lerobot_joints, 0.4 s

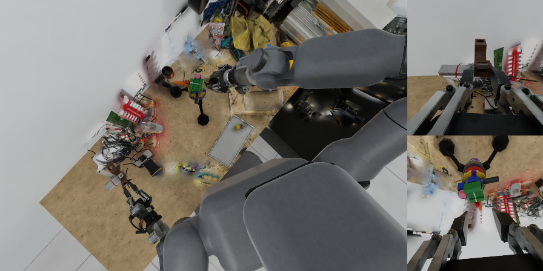R joints -91 -57 61 124 -52 22 -6, 433 -42 328, 38 38 -84, -78 63 -7, 41. L joints -30 68 132 -133 -25 -39 -20, 204 411 243, 94 30 -13, 31 -95 -1, 24. Camera 172 95 1094, 11 -5 -99, -39 -92 0
{"right_j1.pos": -91.2, "right_j2.pos": -57.4, "right_j3.pos": 60.6, "right_j4.pos": 124.5, "right_j5.pos": -52.4, "right_j6.pos": 22.0, "right_j7.pos": -6.2, "right_grip.pos": 47, "left_j1.pos": -29.9, "left_j2.pos": 67.9, "left_j3.pos": 132.2, "left_j4.pos": -133.0, "left_j5.pos": -25.5, "left_j6.pos": -38.6, "left_j7.pos": -20.3, "left_grip.pos": 27}

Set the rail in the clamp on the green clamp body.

{"right_j1.pos": -90.8, "right_j2.pos": -56.4, "right_j3.pos": 60.7, "right_j4.pos": 122.7, "right_j5.pos": -60.0, "right_j6.pos": 24.3, "right_j7.pos": 2.1, "right_grip.pos": 45, "left_j1.pos": -25.6, "left_j2.pos": 65.9, "left_j3.pos": 127.6, "left_j4.pos": -135.2, "left_j5.pos": -28.9, "left_j6.pos": -41.3, "left_j7.pos": -8.7, "left_grip.pos": 0}
